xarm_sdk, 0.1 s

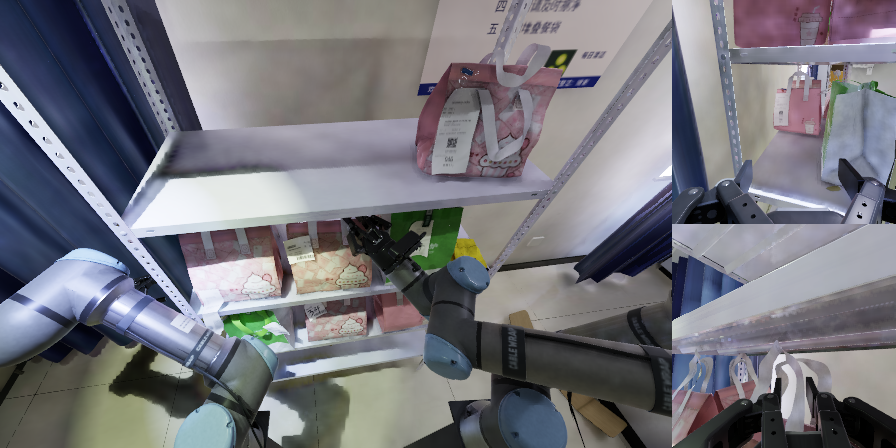R 422 16 658, 71 62 33, 66 -75 0, 29. L 478 687 249, 35 -92 -17, -93 -36 1, 88. Camera -69 79 1140, 69 -3 -72, -4 -100 1
right.set_servo_cartesian([422.4, 15.8, 658.2, -0.1, -70.9, -138.6])
right.set_gripper_position(277)
left.set_servo_cartesian([477.9, 686.9, 249.1, 178.0, -79.9, -66.9])
left.set_gripper_position(850)

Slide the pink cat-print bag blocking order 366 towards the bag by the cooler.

right.set_servo_cartesian([375.9, 1.7, 646.7, 0.2, -71.5, -140.1])
right.set_gripper_position(273)
